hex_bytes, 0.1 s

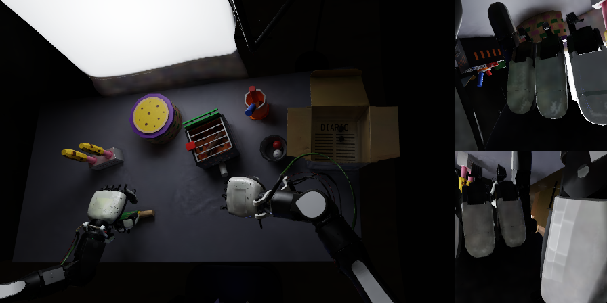R -82 746 35, -14 91 -38, 97 4 -24, 40, tips 39 104 69, 43 40 74, 22 73 5, 37 71 -9, 48 71 -25. L -454 804 19, 64 76 9, -9 -4 100, 25, tips 44 -96 70, 44 -45 72, 22 -72 11, 34 -72 -3, 47 -70 -18. Camera 867, -19 96 22, 98 20 0

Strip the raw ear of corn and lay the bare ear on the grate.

8008008008008008008098008008008008008008008008008008008008008008008167E37FE7FF8027E9AD8800800800800800800800800800800800800800800800
